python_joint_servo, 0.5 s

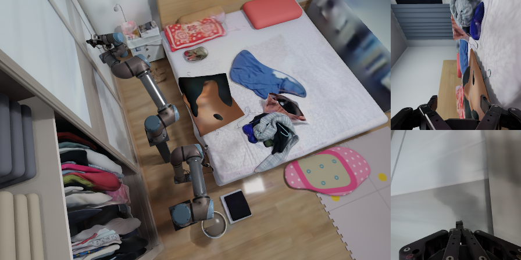R joints 195 -148 -57 2 135 -17, 294 -1202 605, 85 -44 -27, 46 89 -2, 0. L joints 170 -193 -94 107 57 -88, -368 -146 161, -68 -73 0, 1 -1 -100, 83. Camera -74 370 1977, -13 -36 -93, -94 34 0
right.servo_j([3.404, -2.589, -0.998, 0.038, 2.361, -0.301])
right.gripper.move(0.000)
left.servo_j([2.963, -3.365, -1.640, 1.861, 0.994, -1.539])
left.gripper.move(0.083)

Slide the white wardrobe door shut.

right.servo_j([3.415, -2.570, -0.992, 0.026, 2.419, -0.284])
